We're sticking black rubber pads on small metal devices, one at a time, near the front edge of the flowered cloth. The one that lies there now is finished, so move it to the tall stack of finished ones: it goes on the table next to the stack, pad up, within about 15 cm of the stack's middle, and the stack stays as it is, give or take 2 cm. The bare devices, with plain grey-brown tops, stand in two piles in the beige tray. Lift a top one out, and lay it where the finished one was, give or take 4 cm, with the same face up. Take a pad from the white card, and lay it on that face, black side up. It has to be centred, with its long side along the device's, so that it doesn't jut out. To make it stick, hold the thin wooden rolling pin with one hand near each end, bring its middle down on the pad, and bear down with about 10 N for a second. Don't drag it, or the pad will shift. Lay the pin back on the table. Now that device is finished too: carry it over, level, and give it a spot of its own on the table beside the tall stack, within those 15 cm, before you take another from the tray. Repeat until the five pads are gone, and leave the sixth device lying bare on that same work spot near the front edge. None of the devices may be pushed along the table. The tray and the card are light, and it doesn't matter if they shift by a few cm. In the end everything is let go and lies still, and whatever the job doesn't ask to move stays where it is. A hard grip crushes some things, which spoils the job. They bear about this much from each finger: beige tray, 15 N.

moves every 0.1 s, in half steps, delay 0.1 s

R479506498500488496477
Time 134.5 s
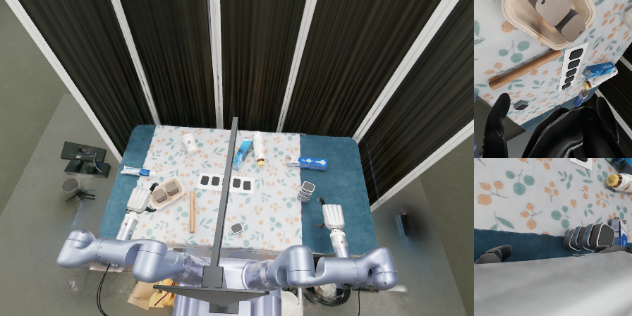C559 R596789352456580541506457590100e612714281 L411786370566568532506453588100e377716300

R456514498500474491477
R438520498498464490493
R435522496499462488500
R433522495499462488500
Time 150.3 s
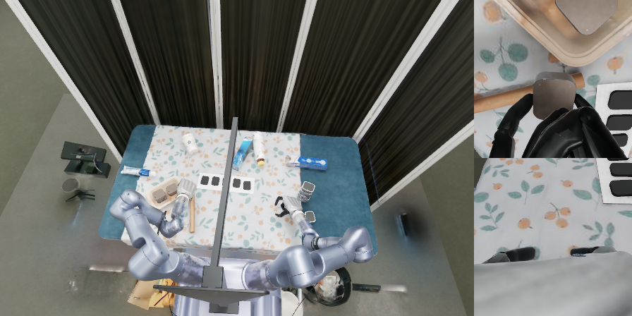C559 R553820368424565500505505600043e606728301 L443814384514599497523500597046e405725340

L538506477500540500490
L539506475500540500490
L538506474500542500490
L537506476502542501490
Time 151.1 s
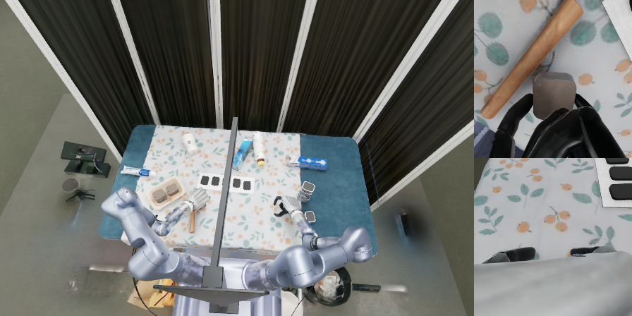C559 R552820368423564501505505600043e606729301 L459817373510599489573500569045e403719340

L540504478502542501490
L541504476502542501490
L540506478502542501490
L540506478502542501490
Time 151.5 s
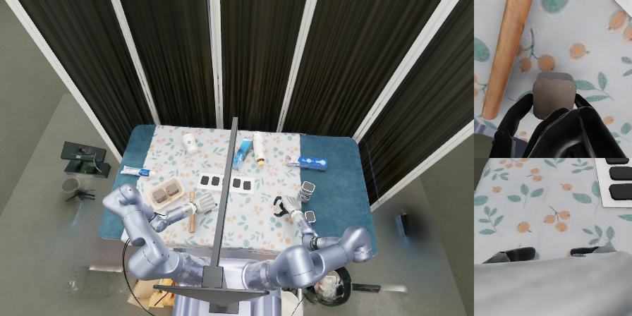C559 R552820368424564501505505600043e606729301 L467818369507599487589500545046e405716342

L541506476502542501490
L542504474502542501490
L541504476502542501490
L541506476502542501490
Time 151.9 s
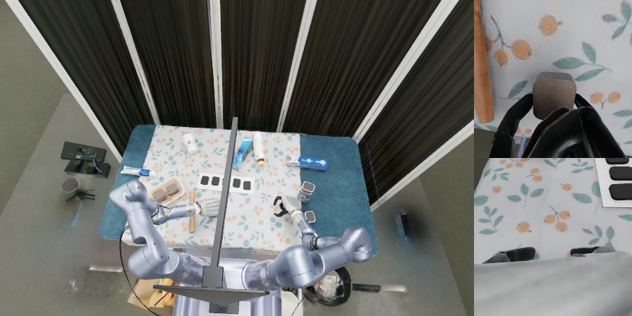C559 R552820368424564501505505600043e606729301 L475819364503599485598500518046e412715346

L543506477503544499490
L544504475503544499490
L542504474503542499490
L542504474500542500490
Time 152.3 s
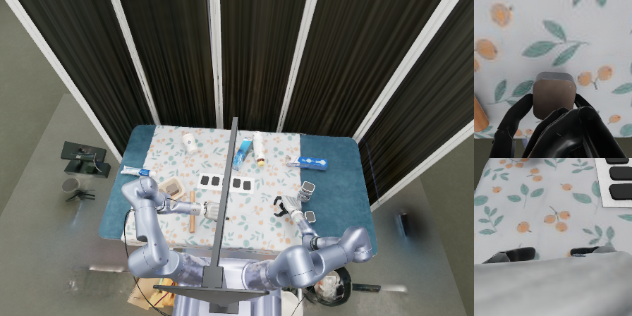C559 R552820368424564501505505600043e606729301 L483820359499599486599500489045e421716350

L542506474502542501490
L544504475503544499490
L543506472501542498490
L539508475501540498490
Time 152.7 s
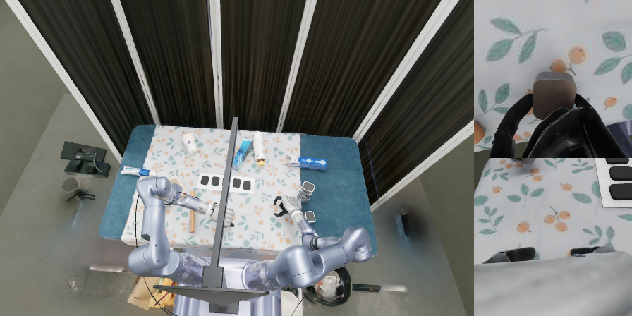C559 R552820368424564501505505600043e606729301 L491822354494599487592500461045e433718352

L525506481500526500490
L521506486500520500490
L520508488500518500490
L521510486501518498490
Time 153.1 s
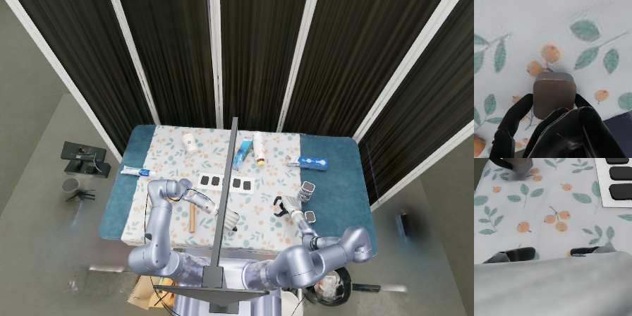C559 R552820368424564501505505600043e606729301 L496823351492599488583500445045e440722351

L515508488500516500490
L511504492500510500490
L506506496
L502512496
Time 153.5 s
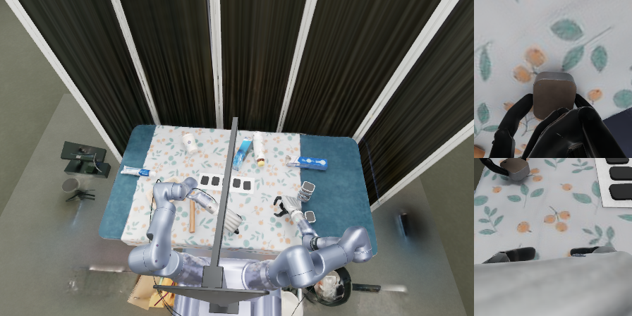C559 R552820368424564501505505600043e606729301 L499825350491599490578500438045e444726350

L500514496
L499514497
L499508497
L500502496498500499522
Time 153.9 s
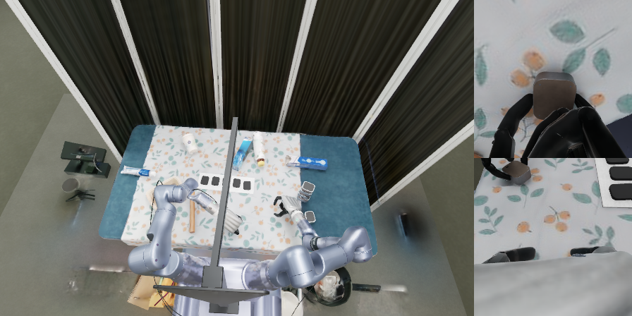C559 R552820368424564501505505600043e606729301 L499827350491599490578500438045e444729349

L501500498498500499522
L501500498500500500511
hold
hold
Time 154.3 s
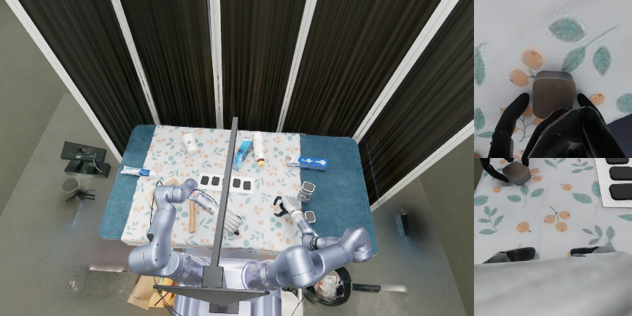C559 R552820368424564501505505600043e606729301 L499828349492599489578500438056e444729349

hold
hold
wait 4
L500488500
L500478500
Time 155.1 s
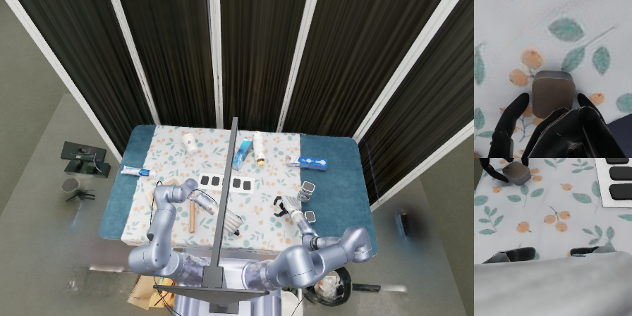C559 R552820368424564501505505600043e606729301 L499827349491599489578500437056e444728349

L493472514498490499511
L485470526494480499511
L478480538492468498507
L475490541493462496500
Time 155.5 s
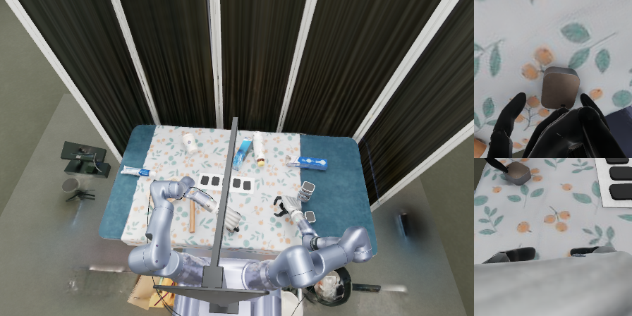C559 R552820368424564501505505600043e606729301 L497822352493599486584498445064e441723351

L470496541492462498500
L472498542492462498500
L474500543493460496500
L472500542490460497500
